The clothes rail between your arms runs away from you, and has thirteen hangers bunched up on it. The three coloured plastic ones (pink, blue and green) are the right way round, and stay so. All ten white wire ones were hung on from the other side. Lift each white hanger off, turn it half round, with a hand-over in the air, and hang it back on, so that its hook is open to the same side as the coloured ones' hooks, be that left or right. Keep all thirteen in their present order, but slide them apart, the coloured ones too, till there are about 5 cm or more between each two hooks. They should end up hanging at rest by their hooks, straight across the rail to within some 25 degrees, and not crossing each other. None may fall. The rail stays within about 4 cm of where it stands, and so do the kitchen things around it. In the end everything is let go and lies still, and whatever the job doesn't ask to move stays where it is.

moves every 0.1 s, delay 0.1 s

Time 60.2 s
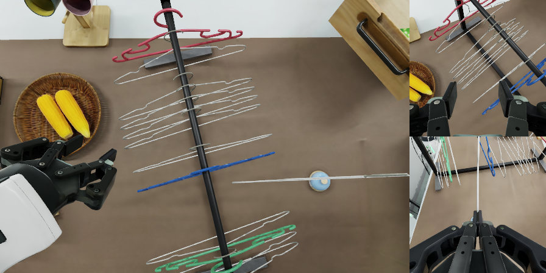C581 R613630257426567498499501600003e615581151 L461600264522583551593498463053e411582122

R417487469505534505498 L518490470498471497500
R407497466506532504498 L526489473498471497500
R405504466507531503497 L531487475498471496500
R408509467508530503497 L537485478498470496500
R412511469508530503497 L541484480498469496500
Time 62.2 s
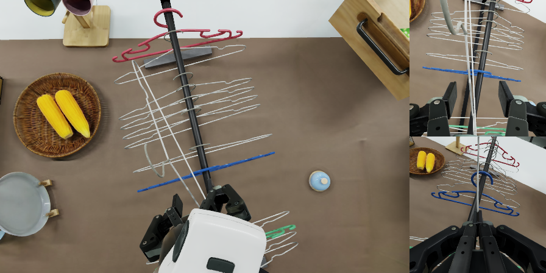C581 R513628223473558577588482545003e585618072 L499605249496589546590484540053e423583136

R505494502502503501497 L497506510505497500500
R504494502 L498502507505497500500
R503494501 L499500506505497500500
R502496500 L499500506505497500500
R501498500 L499500506505497500500
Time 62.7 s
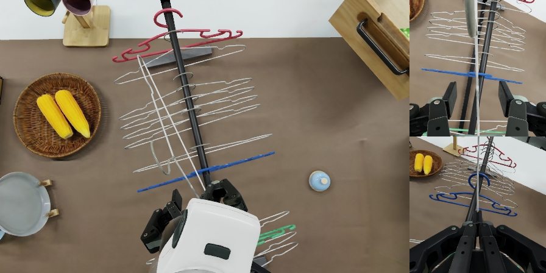C581 R514627224474556579589482542003e585618072 L498607250496589546590483541053e423583136

L498500505505498501500
L497500502504498501500
L497499500
L498499499
L498499499
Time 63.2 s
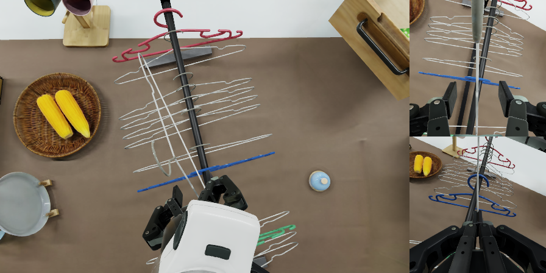C581 R514626224474556579589482542003e584619072 L498607252494587549589482542053e423583135

L500499500
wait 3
L502501501
L502500501
hold
L501501500499501500476
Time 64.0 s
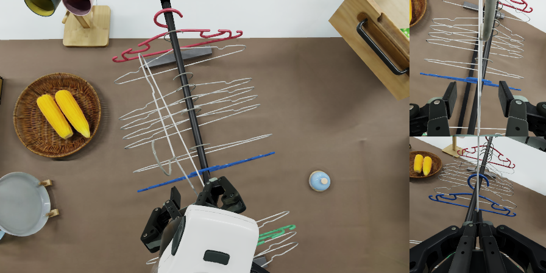C581 R514626224474556579589482542003e584619072 L497607251494586550589482542053e423583134

L501501500500500500476
L501501500500500500460
L501501500500500500464
L501501500500500500470
L501501500500500500483
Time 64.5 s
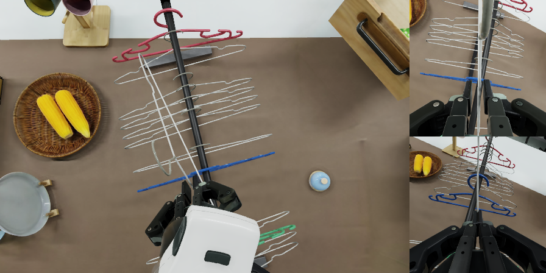C581 R514626224474556579589482542003e584619072 L498607251494586550589482542003e423583134

hold
hold
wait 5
R500500500500499500518
R500500500500499500518
R500500500500499500517
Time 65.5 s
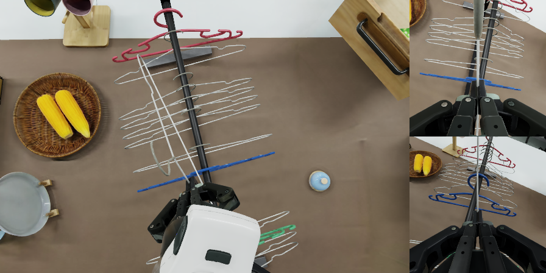C581 R514627224474556579589482542009e584619072 L498607251494586550589482542003e423583134

R500500500500499500505
hold
hold
hold
hold
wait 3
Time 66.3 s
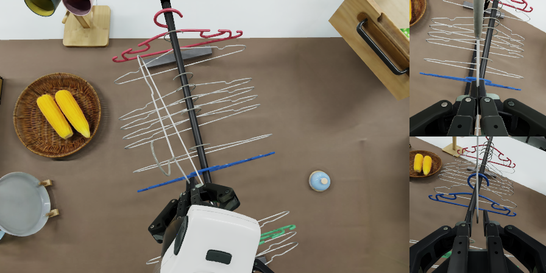C581 R514627224474556578589482542020e585619072 L498607251493586550589482542003e423583134

R501496492 L497497507
R502491486 L494494513
R508487480 L483494513499503501497
R514485476 L472494511499505500497
R526490496499496498500 L455495499498514502497
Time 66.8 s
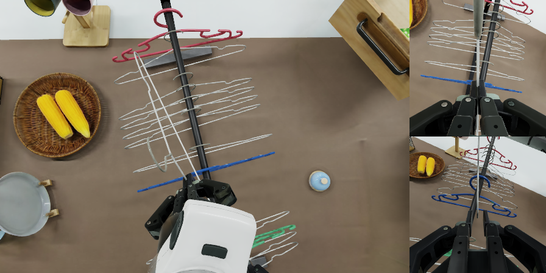C581 R515623221472556578588482544020e588617072 L495607254493586550589483541003e422583132

R536497518498491497500 L442498485497522502497
R543505545496484495508 L434500473497528504497
R542509564495479496508 L431501465499531504497
R534512576494474497508 L435503462499534504497
R527514583493472497500 L440506463499535503497
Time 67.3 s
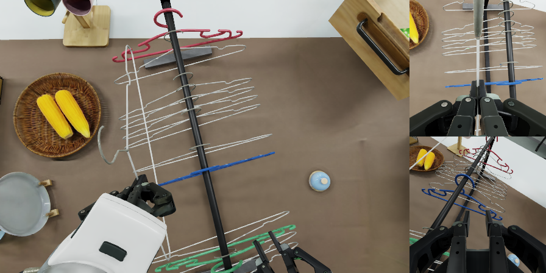C581 R530621231465558574579477556028e596608078 L475605251503589546598489516003e418583121

R521513586493471497500 L446509465499536503497
R517507588494471498500 L452511468499536502497
R515502589495471498500 L458513467499537502497
R514499588496471498500 L462514465499537502497
R512500588496471498500 L466516463499537503497
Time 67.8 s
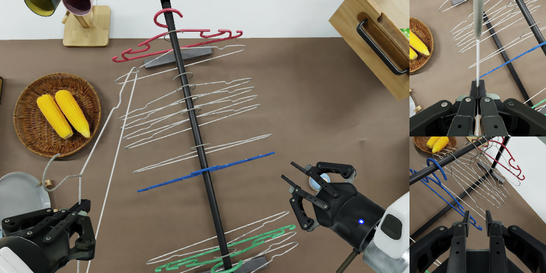C581 R544629261447566553554478582028e607583114 L453607242515590542597496474003e408587106

R510502589497472498500 L468517461499537502497
R508508589497472499500 L473518461499538501497
R507513589497473499500 L476519462499538501497
R506519588497474499500 L481521466499538500497
R507523588497475499500 L485522469499538499497
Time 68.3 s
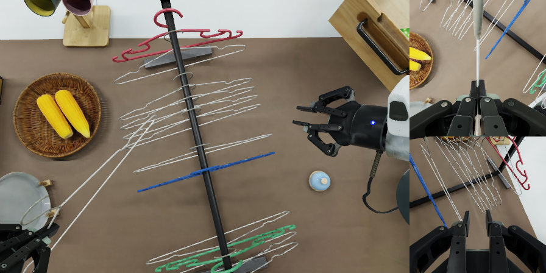C581 R552638290437572529523481596028e604581153 L439612232525591533577502436003e398590099

R507529585498476499500 L489525473498539498497
R508533583498477500500 L492526476498539497497
R506538572498480500500 L503539485498535496497
R504540564499483501500 L513552492498531496497
R492533545500488502500 L535559503498523496497
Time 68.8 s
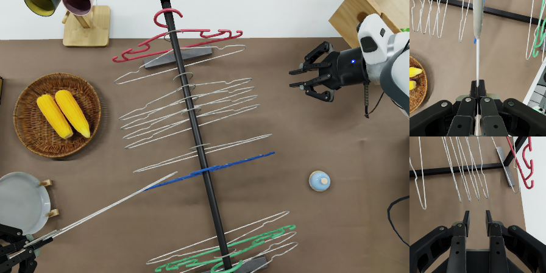C581 R556661320436576507494485599028e599599192 L433625226534592517541502409003e390591101

R482526529500493503500 L552561515499516496497
R472515515500496503500 L570553519499510496497
R467506507501497504500 L581545519499507497497
R470499505502499503500 L583535516499505498497
R475497505502500503500 L581528514499503498497
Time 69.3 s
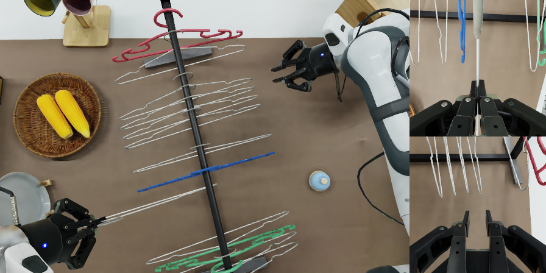C581 R549676326436577502487487598028e597613206 L452644232538592513529501404003e390588109

R479496504502500503500 L574524513
R481497504502501504500 L568521513
R482498504501501504500 L558516512498499498497
R482499504501501504500 L550513512498499498497
R484497503501501504500 L540509510498499498497
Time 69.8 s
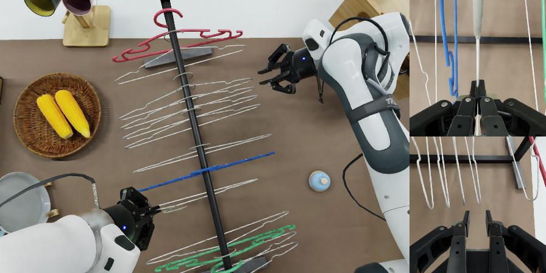C581 R542683326436577502487487598028e594616207 L477654237537592512527502404003e398583121

R486494503502501504500 L534506509497499497497
R488491503502501504500 L523502506497499497497
R489490503501501504500 L516499503498500497497
R489490502501501503500 L511496501498500497497
R489490502501501503500 L509495500498500497497
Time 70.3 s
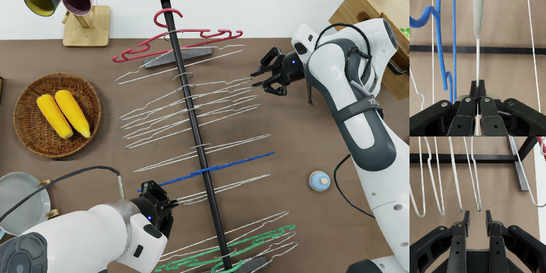C581 R538688327436577502486486598028e592618208 L484658239537592512527501404003e402582128

R489490503501501504500 L508495499499500497497
R489490503501501504500 L508496499498500497497
R491487503501502504500 L506497499
R494484503502502504500 L504498499
R495482503502501504500 L502500499
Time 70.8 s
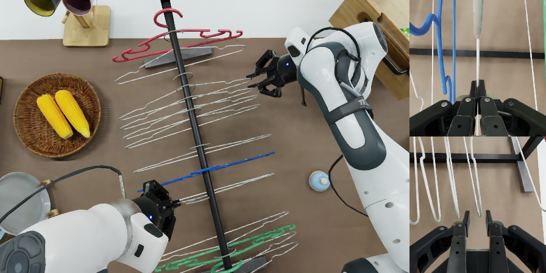C581 R535691327436577502486487598028e591619209 L486657240539591511528500404003e403582128

R496481502501501504500
R497481501501501504500
R497481501501501504500
R498482501501501503500
R499484500
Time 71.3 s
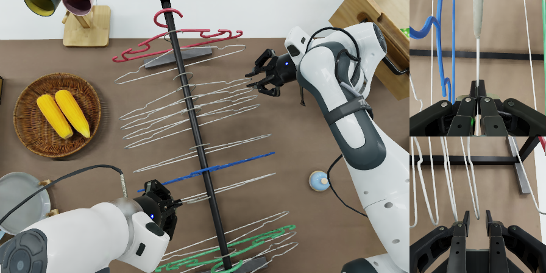C581 R534690327435576503487486598028e591619209 L487657240540591511528499404003e403582129

R500489500
R501495499
R501500498
R501503498
R500503497
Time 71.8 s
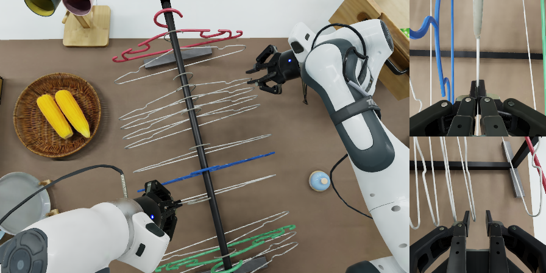C581 R534685328433574504488484598028e592618208 L487657239540591510527499404003e403582129

R500503497
R500503498
R500501498
hold
hold
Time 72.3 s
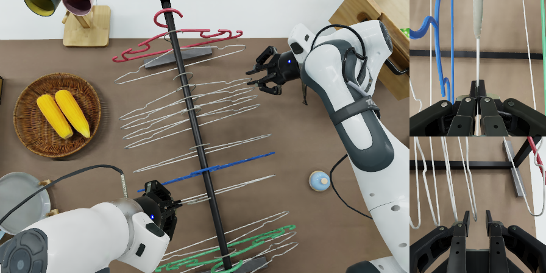C581 R534686328433575504488484598028e592618208 L487657239540591510527499404003e403582129

hold
R500500499499500500472 L504503502
R500500499499500500472 L510507503500500498496
R500500499499500500473 L514511505
R500500500500500500488 L518515507
L519518508
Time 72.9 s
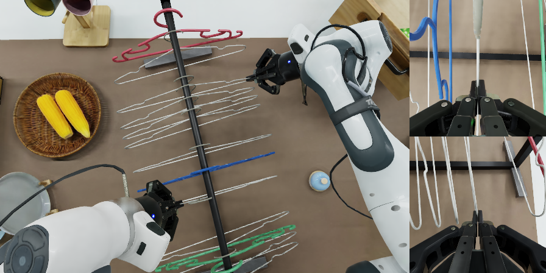C581 R534686327433574503488485598004e592618208 L488658239541591509526497404003e404582130

L519519508
L516518507
L513518506
R501495501 L511517505
R502491501 L509517504
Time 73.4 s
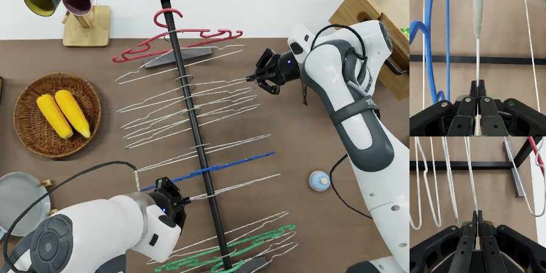C581 R534686327433574503488485598004e592618208 L492664241541591508526497404003e406582133

R502486501 L507514503
R503483501 L506510501
R503481501 L505507500
R504481501 L505505500503500499497
R503487502 L505505500503500499497
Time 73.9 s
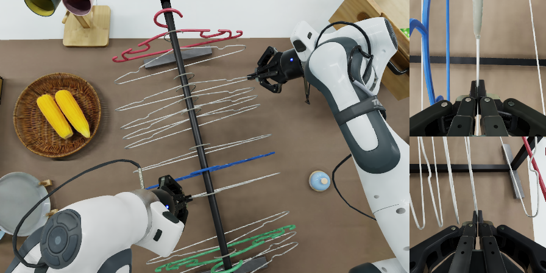C581 R534682327433574503488485598004e592617207 L492666242541591508526497404003e408581135

R503492502 L504505500
R502496502 L503505499
R502498502 L502503499
R502498502
R502499502
